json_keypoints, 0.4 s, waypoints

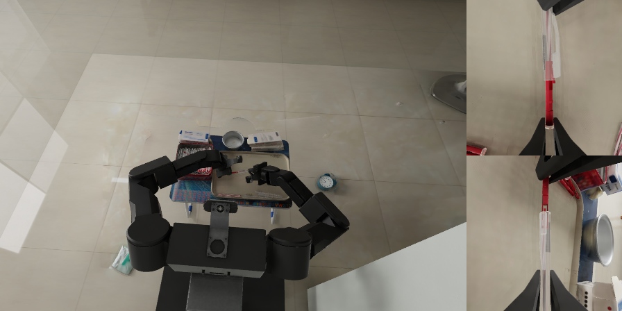R 470 -100 57, 46 65 -60, 67 18 72, 8. L 451 5 53, 9 -38 -92, -97 -23 0, 7. Camera -180 -43 1248, 52 2 -85, 7 -100 1
{"right": {"points": [414.0, -178.0, 128.9, 460.2, -102.6, 46.5, 479.3, -97.5, 66.8]}, "left": {"points": [439.9, 50.3, 163.6, 437.7, 1.6, 53.1, 464.0, 7.9, 53.1]}}

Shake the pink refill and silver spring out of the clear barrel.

{"right": {"points": [415.1, -183.4, 126.5, 464.6, -108.7, 45.9, 479.8, -104.9, 61.8]}, "left": {"points": [439.2, 46.5, 164.7, 439.6, -1.6, 54.3, 460.7, 3.5, 54.2]}}
